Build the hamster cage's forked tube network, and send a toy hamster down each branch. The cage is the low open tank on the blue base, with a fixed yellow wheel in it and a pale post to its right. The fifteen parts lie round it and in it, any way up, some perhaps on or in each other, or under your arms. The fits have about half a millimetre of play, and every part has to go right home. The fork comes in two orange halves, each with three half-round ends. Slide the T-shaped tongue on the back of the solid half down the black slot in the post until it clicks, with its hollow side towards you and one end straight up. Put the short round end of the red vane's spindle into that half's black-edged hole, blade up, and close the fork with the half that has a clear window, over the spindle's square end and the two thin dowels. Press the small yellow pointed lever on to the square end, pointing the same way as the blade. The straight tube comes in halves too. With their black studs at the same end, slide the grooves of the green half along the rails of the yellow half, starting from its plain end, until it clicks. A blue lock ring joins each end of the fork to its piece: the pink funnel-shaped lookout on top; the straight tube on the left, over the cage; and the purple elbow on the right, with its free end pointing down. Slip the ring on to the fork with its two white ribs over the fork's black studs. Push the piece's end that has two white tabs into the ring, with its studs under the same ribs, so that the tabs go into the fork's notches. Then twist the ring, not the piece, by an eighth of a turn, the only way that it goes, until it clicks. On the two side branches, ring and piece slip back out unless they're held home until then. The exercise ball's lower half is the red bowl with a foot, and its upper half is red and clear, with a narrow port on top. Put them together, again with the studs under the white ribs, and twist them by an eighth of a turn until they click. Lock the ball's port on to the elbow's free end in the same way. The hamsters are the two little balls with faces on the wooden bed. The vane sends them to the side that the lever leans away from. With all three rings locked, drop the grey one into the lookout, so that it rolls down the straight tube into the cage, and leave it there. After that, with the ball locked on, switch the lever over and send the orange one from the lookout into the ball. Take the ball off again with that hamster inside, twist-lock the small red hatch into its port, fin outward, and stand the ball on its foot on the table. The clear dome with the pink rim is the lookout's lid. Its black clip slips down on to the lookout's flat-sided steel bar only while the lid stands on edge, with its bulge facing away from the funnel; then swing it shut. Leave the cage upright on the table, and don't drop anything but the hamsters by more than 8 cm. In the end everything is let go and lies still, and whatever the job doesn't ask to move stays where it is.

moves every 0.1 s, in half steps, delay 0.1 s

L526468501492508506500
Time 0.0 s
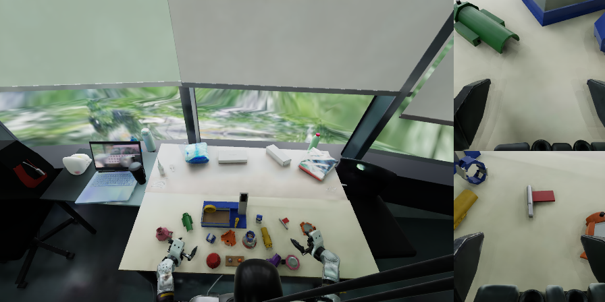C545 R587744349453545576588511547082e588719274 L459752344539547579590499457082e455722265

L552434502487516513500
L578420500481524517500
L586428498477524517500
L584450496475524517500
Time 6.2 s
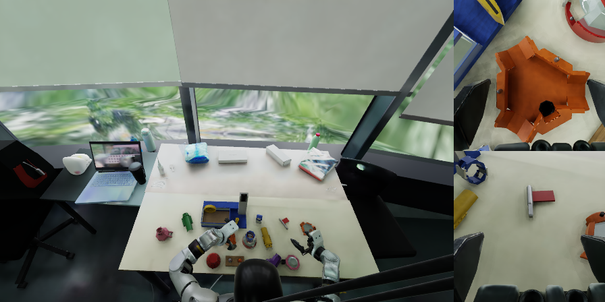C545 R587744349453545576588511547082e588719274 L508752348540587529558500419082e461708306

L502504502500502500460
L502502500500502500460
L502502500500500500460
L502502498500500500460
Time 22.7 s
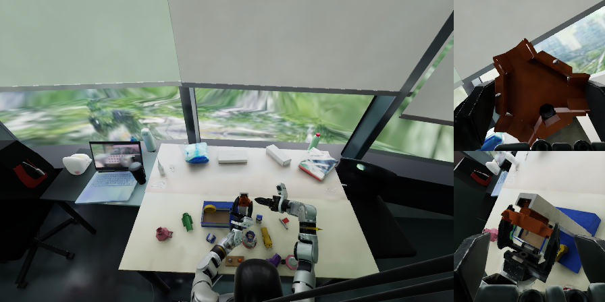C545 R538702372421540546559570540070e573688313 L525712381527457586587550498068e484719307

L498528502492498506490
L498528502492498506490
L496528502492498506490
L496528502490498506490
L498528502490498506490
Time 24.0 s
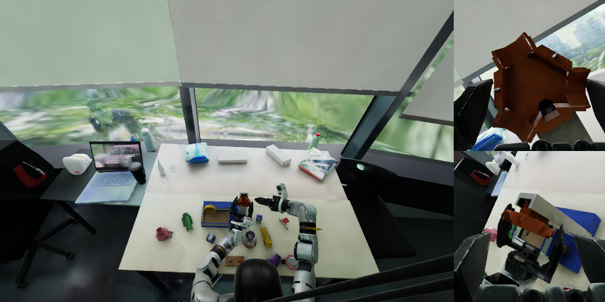C545 R538702372421540546559570540070e573688313 L525713381527457587586551499078e484719307

hold
hold
hold
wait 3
R520524497501500486474 L493510478
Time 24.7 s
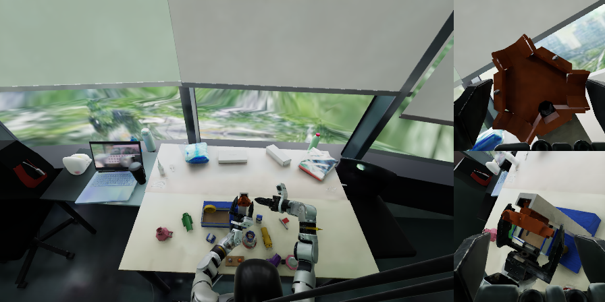C545 R538702372421540546559570540070e573689313 L525712381527457587586550498078e484720307

R540546496503500472474 L486522457
R544552496503500470486 L488520453
R546560496502500468500 L499506472
R552564496502502464500 L503498488
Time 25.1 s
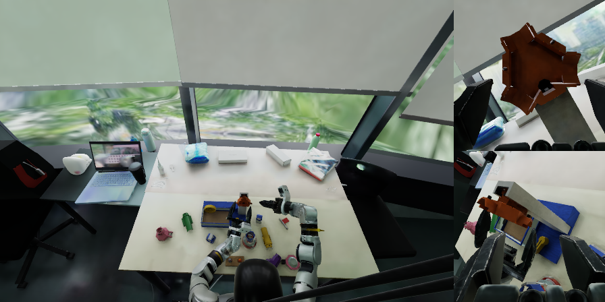C545 R543708371426549546567562541045e576690312 L523715375526458587587550498078e480723303

R548556496502502466500 L500502496
R548556496504500466500 L498504496
R552562496504500466500 L498504498
R548556496504502468500 L498504498
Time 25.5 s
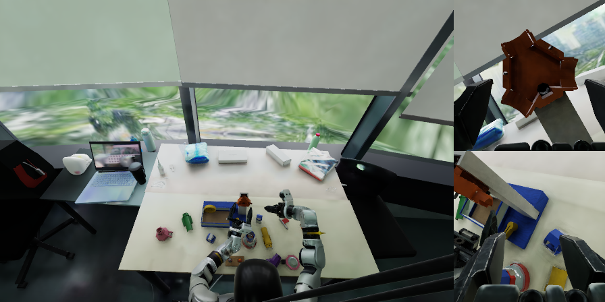C545 R551718370437562547578547542045e579693309 L523715375526458587587549498078e480723303

R548554496504502468500 L498504498
R554558497504502464500 L498504498
R552552498504502468500 L498504498
R554552497504502466500 L498504498
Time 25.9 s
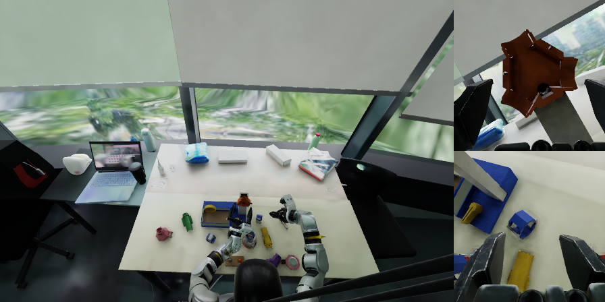C545 R559728369449571549585531543045e581696307 L523715375527457587587550498078e480723303

R554552497504502466500 L498504498
R554552497504504466500
R538534498503502478500
R532526498503502482500
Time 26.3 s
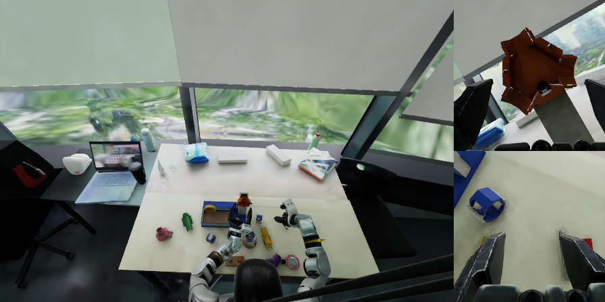C545 R566737369462578550589515544045e583699304 L523715374526458587587550498078e479723303

R532524498501504482500
R534528498501504482500
R532524498501504484500
R528522499501502486500
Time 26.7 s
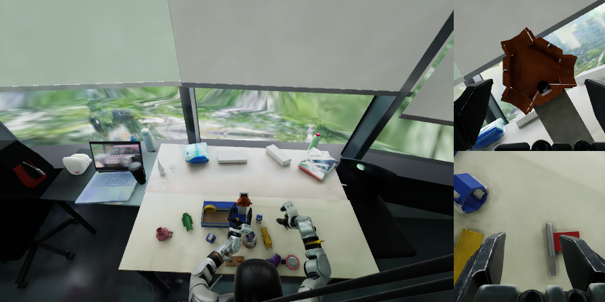C545 R570741368469580551590507544045e583700304 L523715374526457587587550498078e479723303

R526520497501502488500
R526518497501504488500
R526518497501504488500
R524516499501502488500
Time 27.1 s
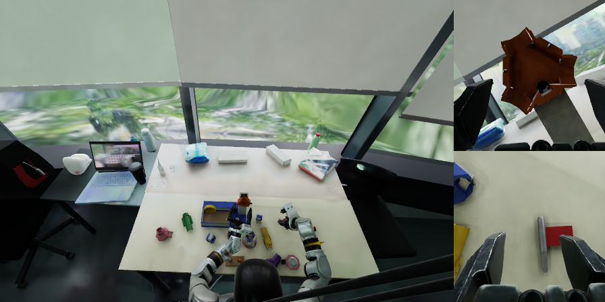C545 R572744368473581552590502544045e584701303 L523715374526457587587550498078e479723303

R520512499500502490500
R516508499500504494500
R514506497
R512504497
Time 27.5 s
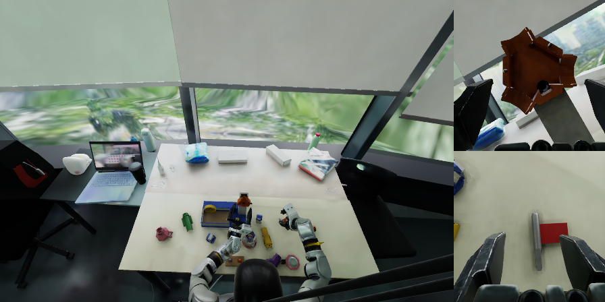C545 R574745368476582552590498544045e584702303 L523715374526458587587550498078e479723303

R510504498
R510504498
R512504499
R510504500
R512504497
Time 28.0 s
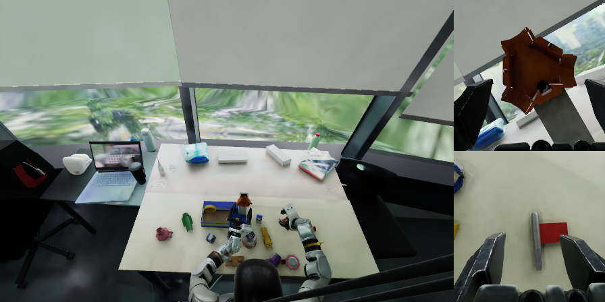C545 R574745368476582552590498544045e584702302 L523715374526458587587550498078e479723303

R510502500
R508502500
R510502500
R510502500
R510502500
R510502500
R510502500
R508502500
R508502500
R508502498
R508502498
R508502500
R508502500
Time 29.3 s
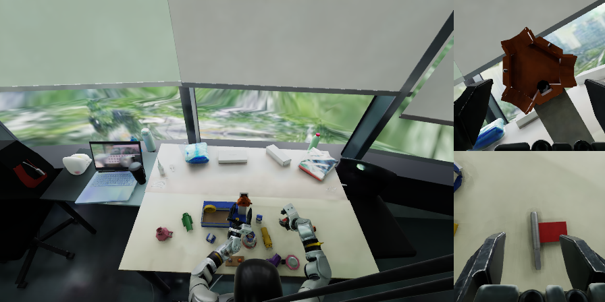C545 R574745368476582552590498544045e584702302 L523715374526458587587550498078e479723303

R508502500
R508502500
R506502500
R506502500
R510502500
R512504497500502496500
R512504497
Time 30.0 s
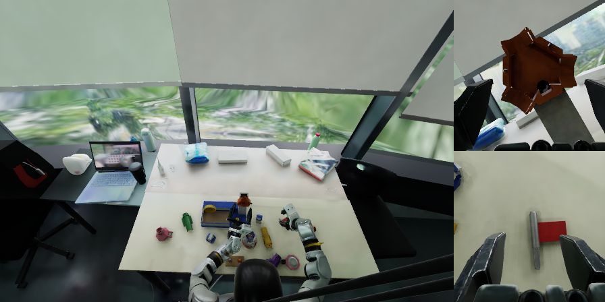C545 R574745368477582553590498543045e584702302 L523715374526458587587550498078e479723303

R512504497
R508502500
R504500500500502500500
R504502498
R504502500
hold
R504502500
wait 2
R500510508500502498481
R499522514500502498481
R499528520500502498489
